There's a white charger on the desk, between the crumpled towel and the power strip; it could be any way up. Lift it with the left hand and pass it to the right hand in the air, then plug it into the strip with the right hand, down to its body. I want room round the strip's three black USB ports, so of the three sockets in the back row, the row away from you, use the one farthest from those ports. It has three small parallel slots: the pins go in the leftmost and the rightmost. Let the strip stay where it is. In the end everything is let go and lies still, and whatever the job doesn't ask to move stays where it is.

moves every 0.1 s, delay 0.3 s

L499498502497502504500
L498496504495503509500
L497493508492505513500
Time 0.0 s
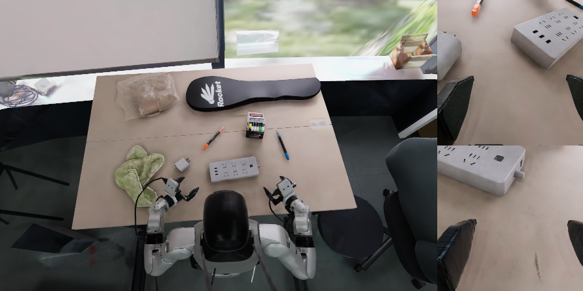C567 R556756314454551573583496555082e573731236 L470754315565534568576474441082e444735239

L495493512491505514500
L493496514489506516500
L492499514488505516500
L491502513487505516500
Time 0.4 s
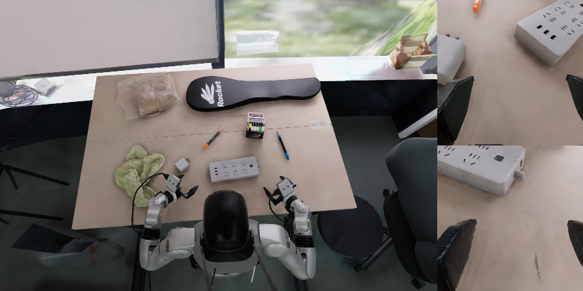C567 R556756314454551573583496555082e573731236 L468753317563546562576479439082e440733245

L491504512487504516500
L490505513487504517500
L490505513487505517500
L488505513487505517500
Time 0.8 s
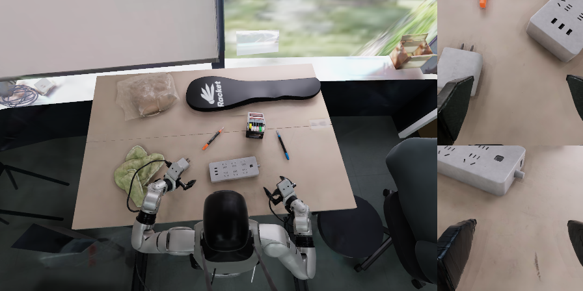C567 R556756314454551573583496555082e573731236 L466750323556565551574487434082e433727260

L486506514488504518500
L486507515488503518500
L485507514489503518500
L486506509492501513500
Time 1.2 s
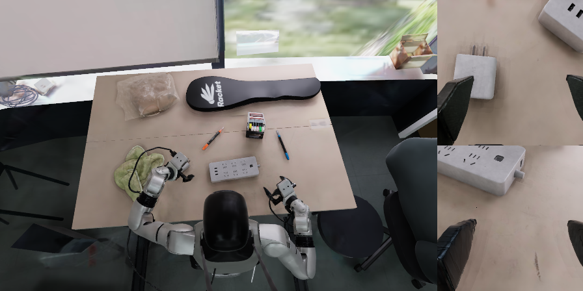C567 R556756314454551573583496555082e573731236 L465750328548579538571491430082e432719273

L488505508493501511495
L492502511495502510495
L492499513496502510500
L492499511497501509500
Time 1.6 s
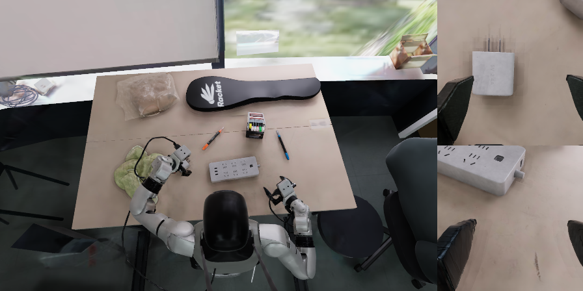C567 R556756314454551573583496555082e573731236 L462752333532592523568494426081e435710284

L492500510497501508500
L494500511497501509500
L494500512497502510500
L494498510499501507500
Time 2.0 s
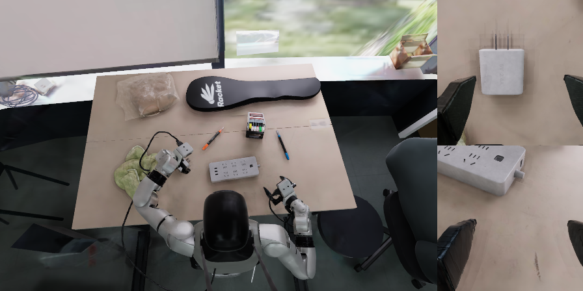C567 R556756314454551573583496555082e573731236 L460753335524596514565495424078e439707290

L493496507501499504500
L496494507
L498492507503499501500
L498492507503499501500
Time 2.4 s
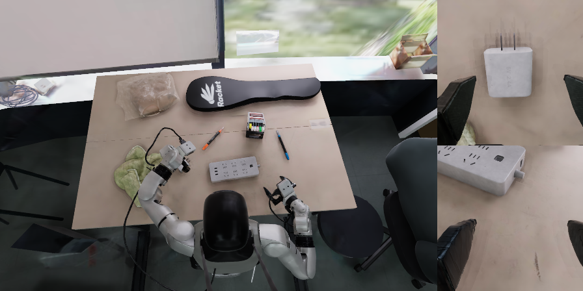C567 R556756314454551573583496555082e573731236 L459755337515598508563497422078e442706294

L499492507
L499494506
L500496504
L500498502
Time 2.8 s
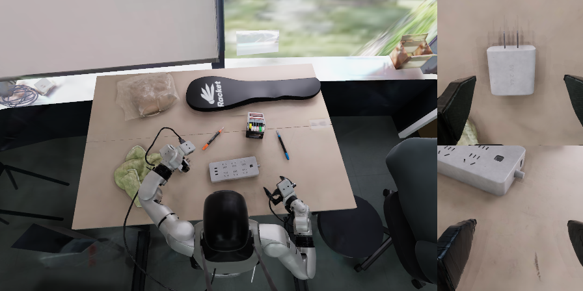C567 R556756314454551573583496555082e573731236 L459754337514599509563498422078e442705294

hold
hold
hold
hold
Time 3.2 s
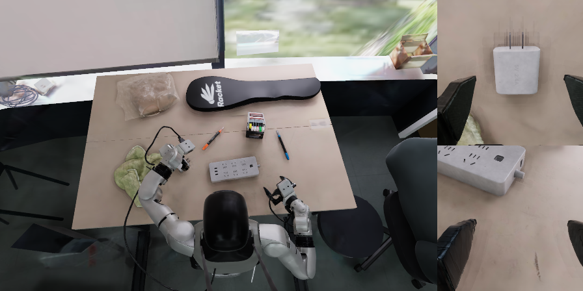C567 R556756314454551573583496555082e573731236 L458753338514599510564499423078e443705294

L500508501
L501515502
L500514502
L500513502500499500500
L500513501
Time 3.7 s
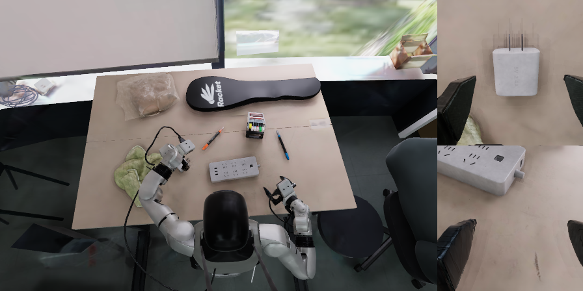C567 R556756314454551573583496555082e573731236 L459754338514598510563499423078e443706294

L501514501
L500510501500499500500
L500509501
L500509500
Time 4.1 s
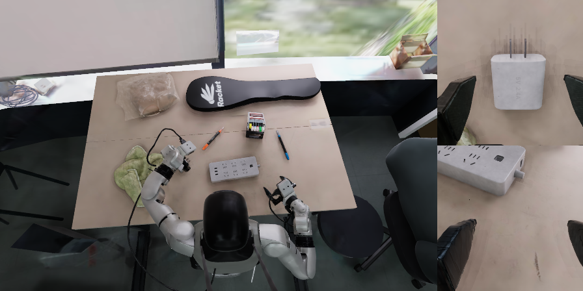C567 R556756314454551573583496555082e573731236 L459759339514598510564499423078e444708294

L500510500
L500508500
L500507500
L500506499
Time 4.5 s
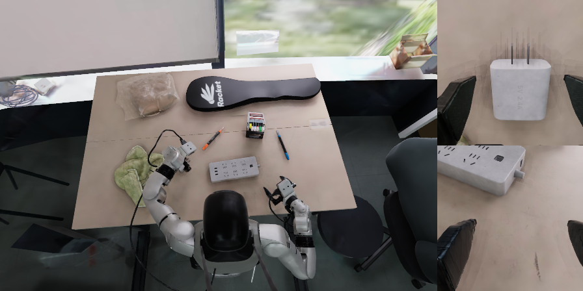C567 R556756314454551573583496555082e573731236 L459762339514598511564499424078e445710295

L500505499499500500460
L500503499499500500460
L500503499499500500460
L500502499500500500460
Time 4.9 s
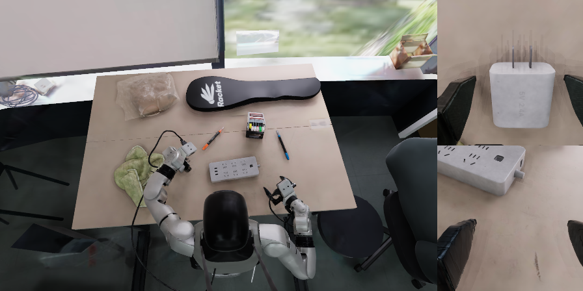C567 R556756314454551573583496555082e573731236 L459763340514598511565499424078e445711295

L500502499500500500460
L500502499500500500460
L500502498
L500502498
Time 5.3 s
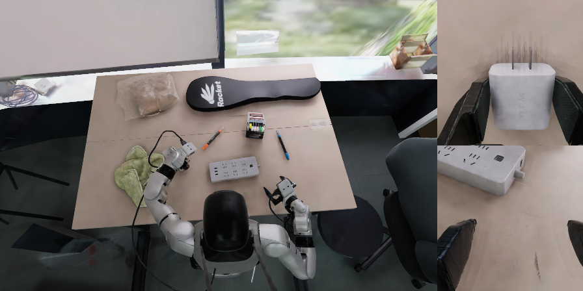C567 R556756314454551573583496555082e573731236 L459764340514598511565499424048e445711295

L500502498
L500502498
L500502498
L500502498
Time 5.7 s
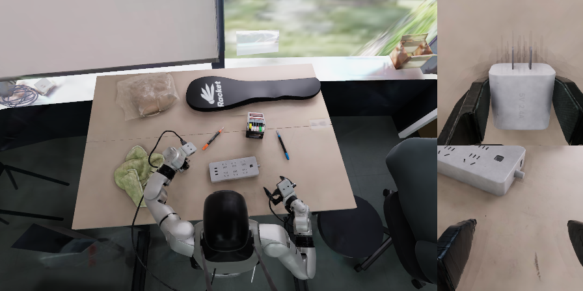C567 R556756314454551573583496555082e573731236 L459764340514598511565499424048e445711295

L500501499
L500501499
R499496500502500501474 L501497498
R499493501504500501474 L501492499
R495486504507501502486 L505484499498498497490
R492482506508501502500 L507476502498497494490
R489481507509501502500 L511474503497494488490
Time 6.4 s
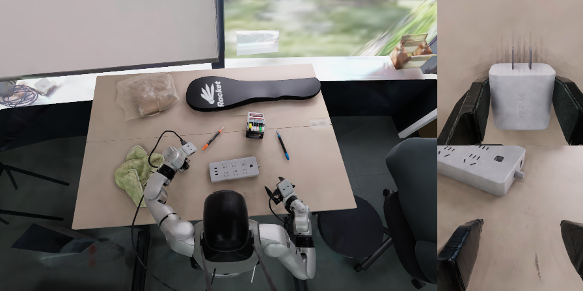C567 R556756314454550574584496555064e573731236 L460764340514598511565499424048e445711295

R487481508509500503500 L514474503496491483490
R485483508509500503500 L516475504496489480490
R483483509509500503500 L518474505496489479490
R482484509509500503500 L520475505496489479490
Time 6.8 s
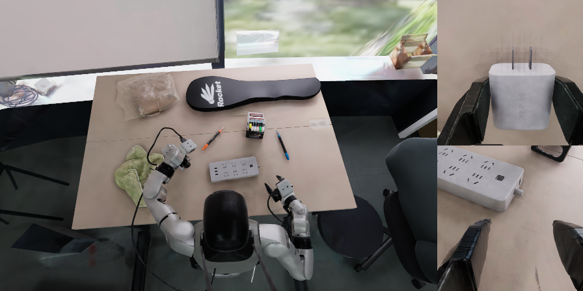C567 R554751316455543578585493553056e571732236 L462758340522597509567491426048e445708296

R483485509509500503500 L523475505495490478490
R483486509509499502500 L524476505495490478490
R482486510509499502500 L523476505495490478490
R481487510509500502500 L524476505496490478490
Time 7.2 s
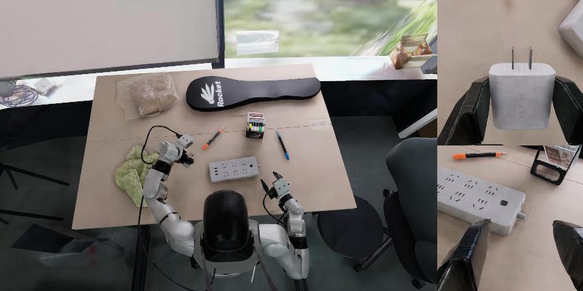C567 R550747319454534582585492551056e569734236 L466752341540591508572474436048e446707296

R481487509508500503500 L525475506496490478490
R481487509509500502500 L525476506496490478490
R481487509509499502500 L525479504495490478490
R480487510509499502500e497505508 L525479504495490477490
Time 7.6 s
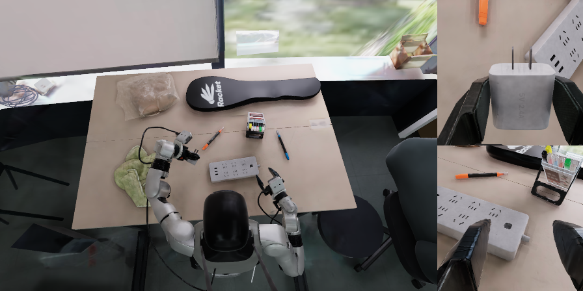C567 R544743322454524585586490549056e566737238 L473746342560579510571453447048e447707297

R480488510509499503500 L525478504495490477490
R480489510508500503500 L525477505496490477490
R481489509508500503500 L525476505496491477490
R481489509509500502500 L525475505496491477490e504512498
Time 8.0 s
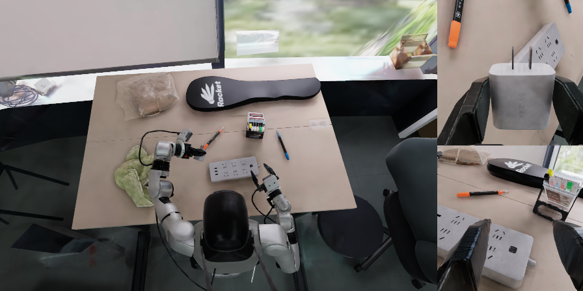C567 R538738326454513588587487547056e563740241 L482740344578561517562432460048e449710298

R481489510509499502500 L525475506497491478490e505514497
R480489510509499502500 L526475505497491477490
R480489510509499503500 L527473505498492476490
R480489510509500503500 L524472506498491476490
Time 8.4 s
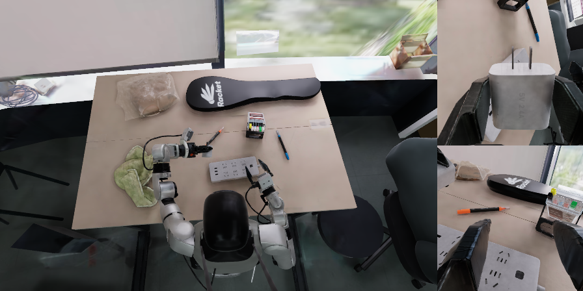C567 R533735329455503589588486545056e561742244 L490737347587542525548417473048e452716298

R480489510509500503500 L522472506498491477490
R480489510509499502500 L521472507499490477490e517522490
R480490510508499502500 L519473508499490479490e516520489
R485492506506499501500 L514477505501494485490
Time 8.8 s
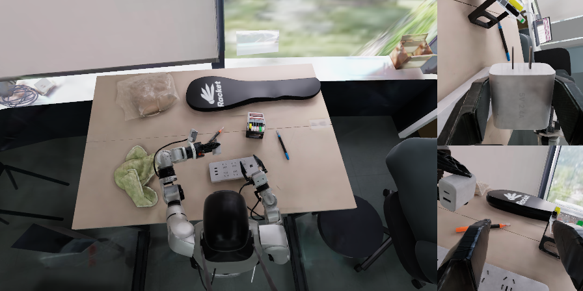C567 R527732333456492590589485542056e557745248 L500733348592520534527405483048e458724296

R486493505505499502500 L516479502501496487490
R487492505506499502500 L513483503501495488490
R486492506506498502500 L515482502501496487490
R488493504505498501500 L510484502502497490490
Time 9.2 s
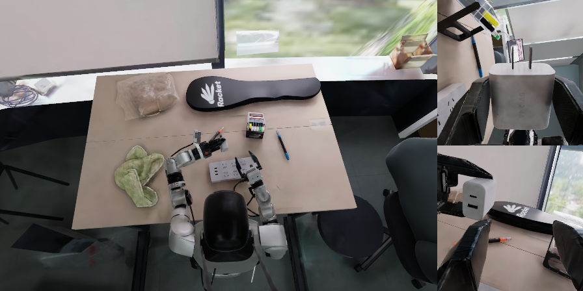C567 R523730337458485589590484540056e554746252 L505728351589503545509401489048e464731293

R489493504504498501500 L510486501502498491490
R489493503504499501500 L511487500502498491490
R490493504505499501500 L511487501501498491490
R490493504505498501500 L511488501501498492490
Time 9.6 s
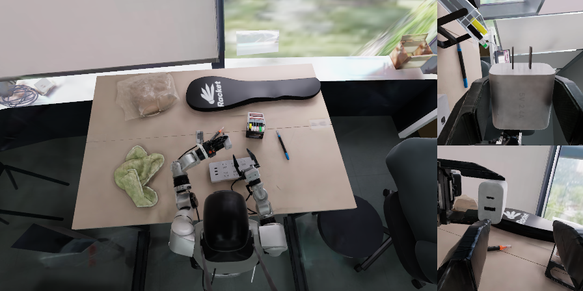C567 R521728339458480588590483539056e552747255 L509726353586493551497400491048e469734291

R490493503504498502500 L509489500502498493490
R491494501503498501500 L507490498503500496490
R492495499502498501500 L506491497503501498490e507499501
R493494499 L506491496503502499490e506498502
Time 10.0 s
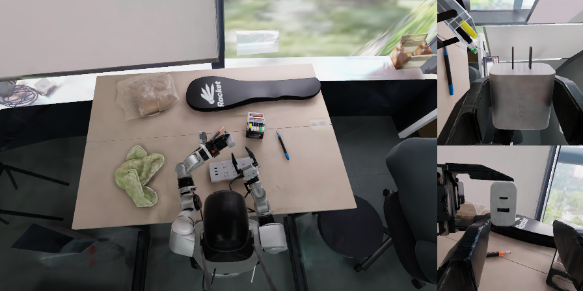C567 R519728341459476588591483538056e551747257 L511725354582486555488401493048e472736289

R493494499 L505490497504502500490
R493494499 L506489496505503500490
R495496499 L507489496504503500490
R497497499 L505492496503502500490
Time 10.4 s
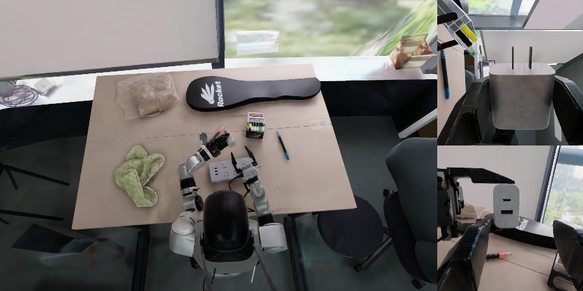C567 R519727341459476588591483538056e551747257 L511725355580484558485401494048e474736289

R498497499 L503494498
R499498499 L503496498
L502498499
hold
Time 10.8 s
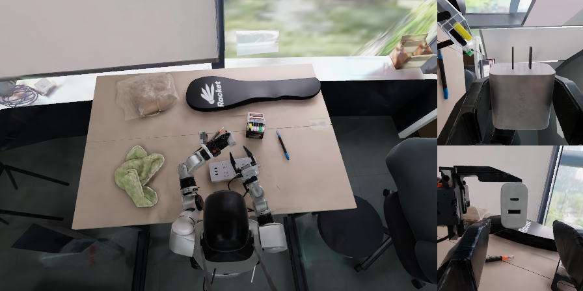C567 R517727341458475587590483539056e550747258 L512723354581483556486401491048e474736289

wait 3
R496499507
R492498513499501500500
R494501512
R495504512497501499500
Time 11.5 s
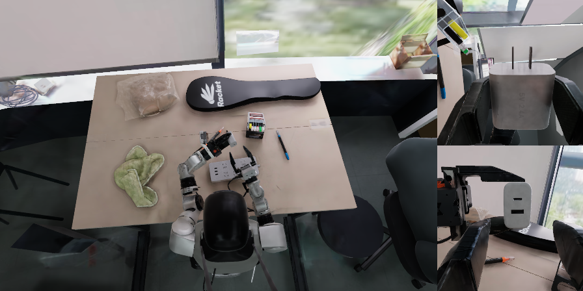C567 R517726341457474587590483539056e550747258 L513723354581482555486402490048e475736289

R496502512498501499500
R495502512
R497503509497501499500
R497503508
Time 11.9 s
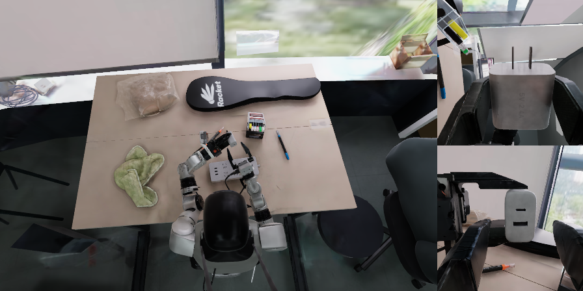C567 R515724344458473587591483539056e549747262 L513723354581482555486402490048e475736289

R497502508
R497501508
R498503506
R499503505
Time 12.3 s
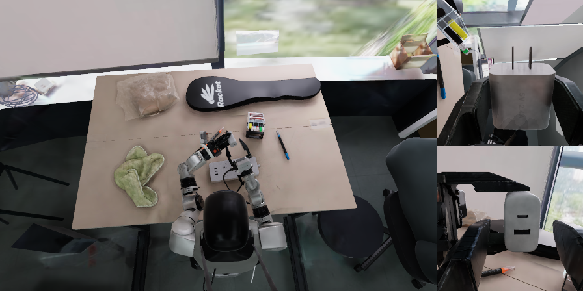C567 R513724348459475587591483538056e547747266 L513723354581482555486402490048e475736289

R499502505
R499501504499500500460
R500502503499501499460
R500502502499501500460
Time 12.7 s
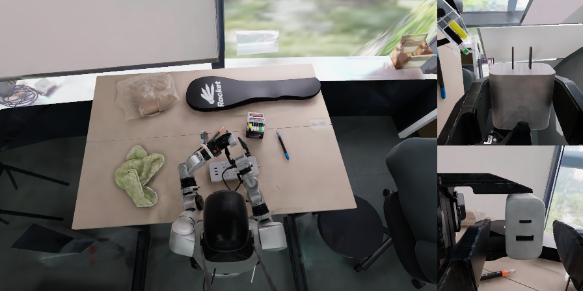C567 R512723349458475587591483538056e547747267 L513723354581482555486402490048e475736289

R500502502499500499471
R500502502499500499471
R500502502499500499471
R500502501
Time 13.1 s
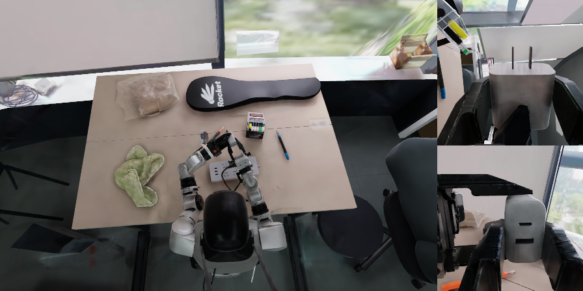C567 R512723350459475588591483538029e546747268 L513723354581482555485402490048e475736289

R500502501
R500502501
R500502501
R500502500
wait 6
L500500499500501500521
L500500499500501500521
L500499500500500499518
